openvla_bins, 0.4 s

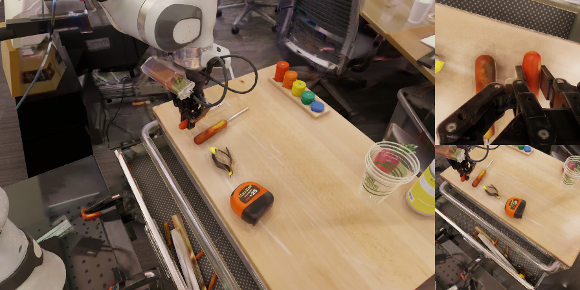R -76 -60 809, -11 78 62, -70 -50 50, 21. Camera 595, 0 -67 -74

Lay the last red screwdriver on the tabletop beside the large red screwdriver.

128 134 134 128 129 128 0
